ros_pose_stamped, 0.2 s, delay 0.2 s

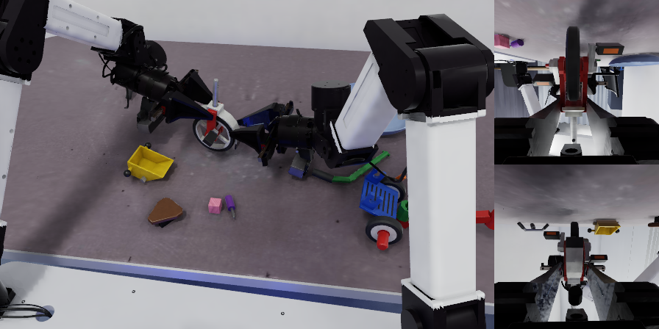R 371 4 81, 18 97 -17, -98 19 0, 35. L 381 55 111, -19 -95 -26, 98 -20 0, 35. Camera -250 -122 550, 74 13 -66, 17 -99 -1
right_pose: {position: {x: 0.3713, y: 0.0043, z: 0.0814}, orientation: {x: -0.488, y: 0.590, z: 0.411, w: 0.495}}
right_gripper: {position: 0.0350}
left_pose: {position: {x: 0.3810, y: 0.0550, z: 0.1112}, orientation: {x: 0.615, y: 0.503, z: -0.469, w: 0.386}}
left_gripper: {position: 0.0345}

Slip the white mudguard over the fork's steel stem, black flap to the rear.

right_pose: {position: {x: 0.3711, y: 0.0053, z: 0.0834}, orientation: {x: -0.488, y: 0.588, z: 0.411, w: 0.497}}
right_gripper: {position: 0.0355}
left_gripper: {position: 0.0203}
